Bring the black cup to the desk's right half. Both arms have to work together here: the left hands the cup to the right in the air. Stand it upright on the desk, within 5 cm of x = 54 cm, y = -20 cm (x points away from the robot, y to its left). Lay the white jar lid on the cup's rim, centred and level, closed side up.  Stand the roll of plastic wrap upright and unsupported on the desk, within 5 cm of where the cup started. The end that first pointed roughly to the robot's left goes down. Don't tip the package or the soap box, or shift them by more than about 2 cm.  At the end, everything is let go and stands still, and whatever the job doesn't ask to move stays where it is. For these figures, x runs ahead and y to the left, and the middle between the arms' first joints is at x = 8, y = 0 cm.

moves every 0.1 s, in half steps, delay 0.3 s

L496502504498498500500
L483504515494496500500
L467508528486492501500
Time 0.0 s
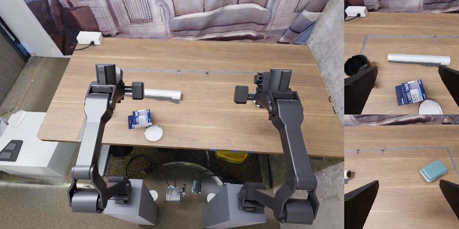C559 R579659368505565576600500493087 L453658375503565576600500496087

L448516541480486501500
L432524547474482501500
L419534552470480500500
L404544551468480498500
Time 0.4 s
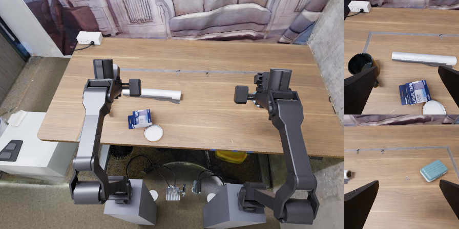C559 R579659368505565576600500493087 L448659378499570571600501501086

L396556545466478498500
L388564538466478496500
L389568528468478494500
L397570515470480492500
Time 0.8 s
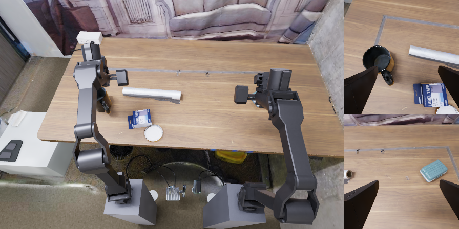C559 R579659368505565576600500493087 L430667388490584553599502515086

L406568505474482491500
L424558500478486491500
L442544495484488493500
L468526496492492494500
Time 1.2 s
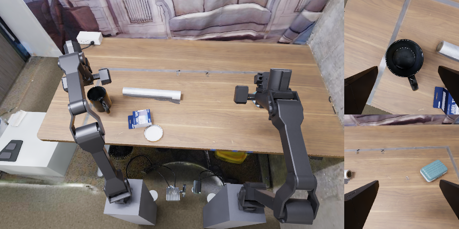C559 R579659368505565576600500493087 L408681393488594531596502529086

L490510499
hold
hold
hold
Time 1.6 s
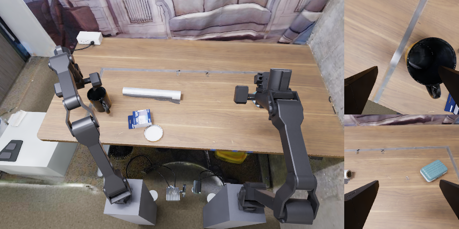C559 R579659368505565576600500493087 L398690392490597521593502536086

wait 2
L500512504498502500460
L498522504496500500460
L498530504494500498464
L498532504494500496485
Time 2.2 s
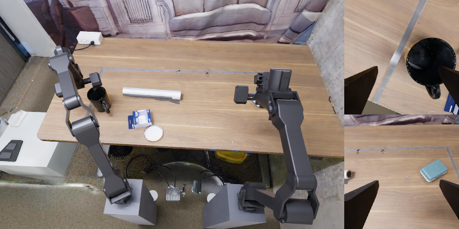C559 R579659368505565576600500493087 L398690392491597521593501536079

L498530504494500498506
L498520502
L498520502496500498500
L498526504
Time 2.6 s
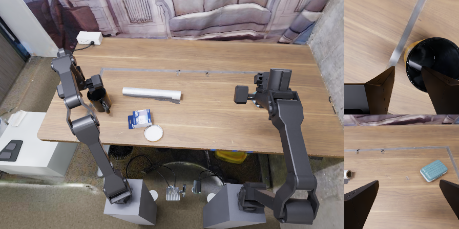C559 R579659368505565576600500493087 L399695393492598517594501535037

L500528506496500498500
L500532504494500498500
L498530504494500498500
L500520504
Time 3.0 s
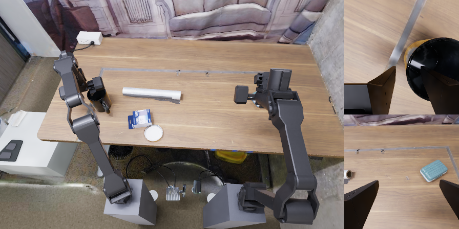C559 R579659368505565576600500493087 L398700393493599515594501535035

L498508502500500498465
L500502500500500500465
L500502500500500500480
hold
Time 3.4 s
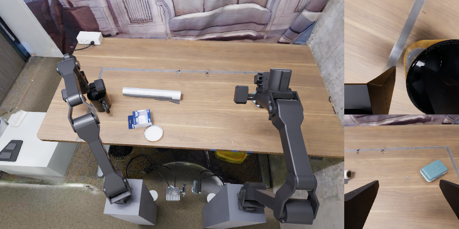C559 R579659368505565576600500493087 L398705394495599512594501535028

hold
hold
L500488496
L502476496504500502496
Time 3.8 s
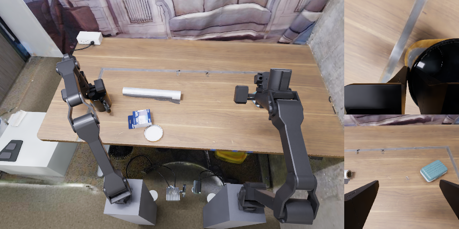C559 R579659368505565576600500493087 L398705394495599512594501535004

L502468496506500502496
L502466496506500502496
L500466496506500504496
L500466496506498504496
L504474498
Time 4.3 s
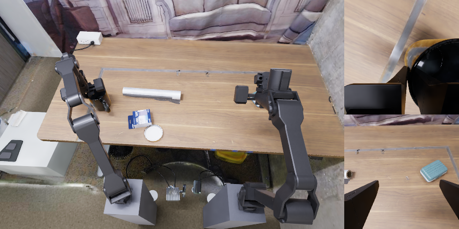C559 R579659368505565576600500493087 L398702393494599514594501535004

L508474500504500502496
L514474497506500502496
L516472495
L516472495504500500496
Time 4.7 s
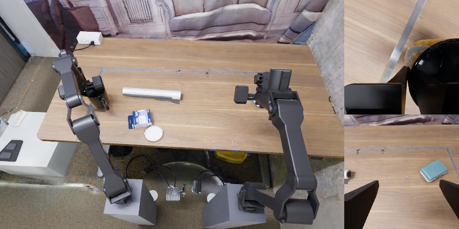C559 R579659368505565576600500493087 L399697393492598516593502535004

L514470497504500502496
L516470497506500502496
L512478497
L506488500
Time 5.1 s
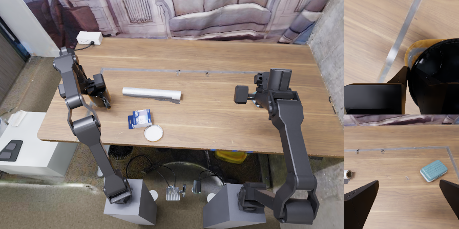C559 R579659368505565576600500493087 L402692392492598518594501535004

L500496500
L500496500
hold
L500494502
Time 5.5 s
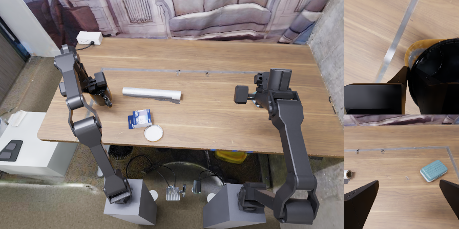C559 R579659368505565576600500493087 L404689392491597520594501535004

L500494502
L500494502
hold
hold
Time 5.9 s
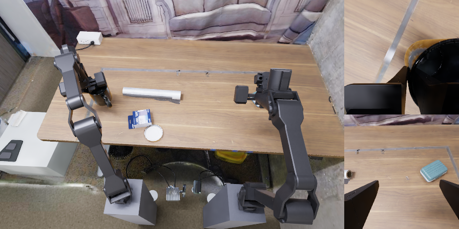C559 R579659368505565576600500493087 L404689392491597520594501535004

L498496500
L498496500
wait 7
L514498505
L555500519502502496496
L610502534503504490496
L660504540505504484496
L696502534505506480496
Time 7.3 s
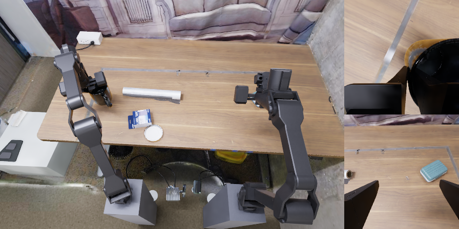C559 R579659368505565576600500493087 L406688392491597521593501536004

L721502517503506480496
L730504494501506478496
L725504473497506476496
L706504458495506478496
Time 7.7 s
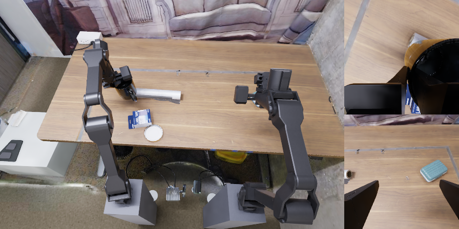C559 R579659368505565576600500493087 L438689400501597524594491532004

L674502449495506482496
L630502451495504486496
L576500468496502492496
L529502485
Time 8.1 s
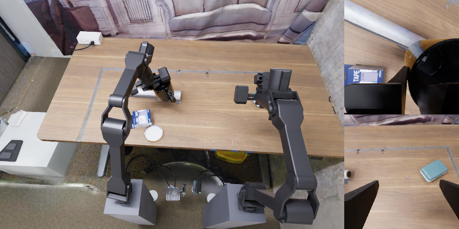C559 R579659368505565576600500493087 L482689394516596523593478529004

hold
hold
hold
hold
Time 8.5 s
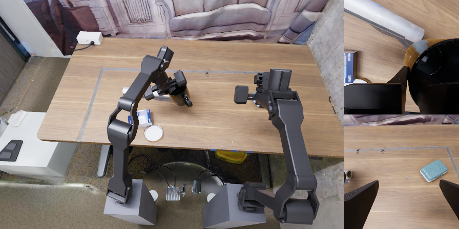C559 R579659368505565576600500493087 L496689389520596520592474528004

hold
R492504504500496498500
R469512518504488496500
R436526533506478492500
R402540543509468488500
R376550540511460483500
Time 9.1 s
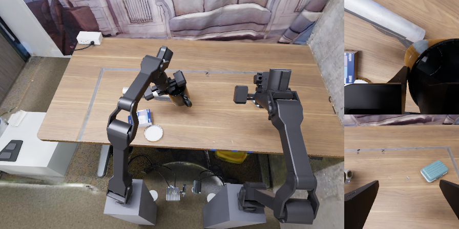C559 R577659368504565576600500495087 L495689389520596520592474529004

R357556527513456483500
R344558512515456485500
R343558494517456487500
R355554479515460487500
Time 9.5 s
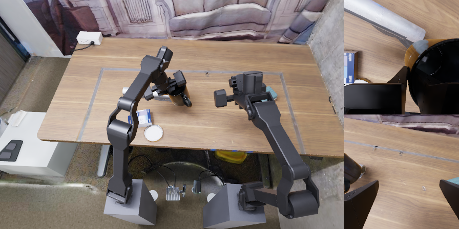C559 R557667376491560580598490519087 L495689389520596520592474529004

R378546468513466489500
R408534467512474493500
R447520479508484498500
R480510491502494500500
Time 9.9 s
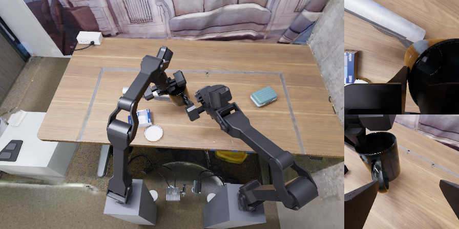C559 R526678374471552580587478545087 L495689389520596520592474529004

hold
hold
hold
hold
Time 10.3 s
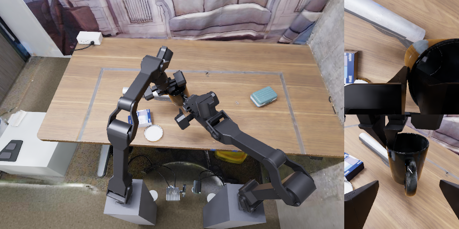C559 R517682370464549579581474552087 L495689389520596520592474529004

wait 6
R499506510500500498460
R493510518500498498460
R491508520502498500466
R493506518502498500488
R495508516500498500507
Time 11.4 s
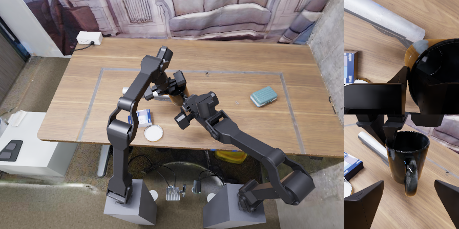C559 R517683371465550579581474552061 L495689389520596521592474529004

R495508514
R493508512
R495506512
R495502512
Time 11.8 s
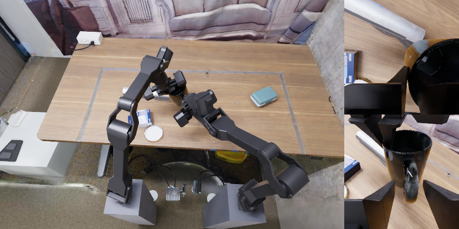C559 R516685375464550579581474553039 L495689389520596521592474529004

R497504510
R496504506
R496500506
R496502508
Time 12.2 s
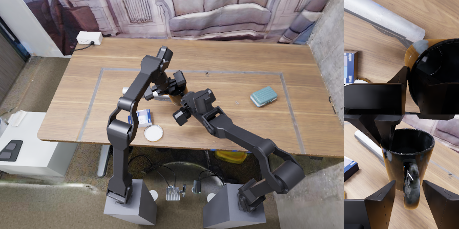C559 R515687377464550579581474553038 L495689389520596521592474529004

R497500510
R496504508
R496502508
R496504508
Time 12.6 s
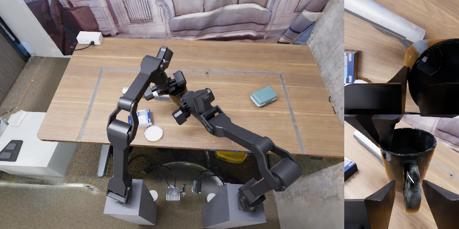C559 R514688378464550579581474553038 L495689389520596521592474529004

R496502506
R496502508
R496502508500498500500
R496504508
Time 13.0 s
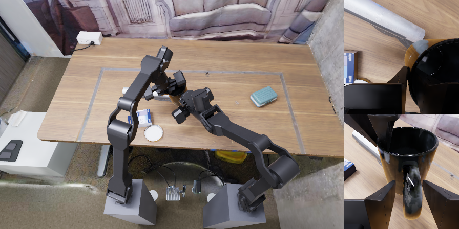C559 R514689380464550579581474553038 L495689389520596521592474529004

R496500506
hold
hold
R500498500500500500462
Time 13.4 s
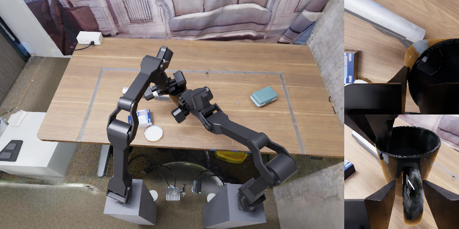C559 R513689381464551578580474554038 L495689389520596521592474529004

R500498500500500500462
R500498500500500500476
R500496500502500500491
R500498500500500500491
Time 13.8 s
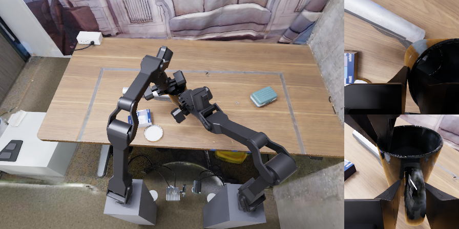C559 R513690381463551578580474554017 L495689389520596521592474529004

R502498500500500500491
hold
hold
hold
hold
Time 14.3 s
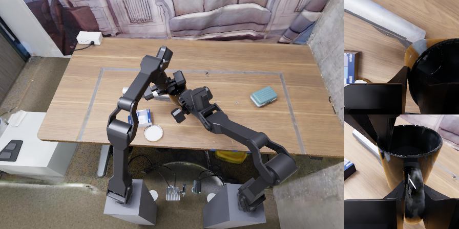C559 R513690381463551578580474555010 L495689389520596521592475529004

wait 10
L500500500500500500527
L498500502500500500527
L500498500500500500522
hold
L496502502
L496504502
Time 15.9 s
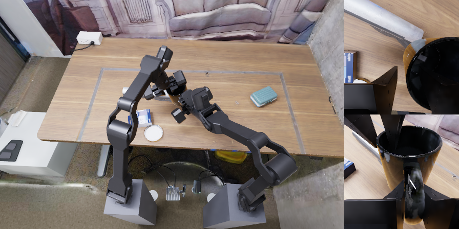C559 R513690381463551578580474555010 L496688389521595521592473528031

L496504502
L496504502
L494494498
L492482498
L492474498
L490474499
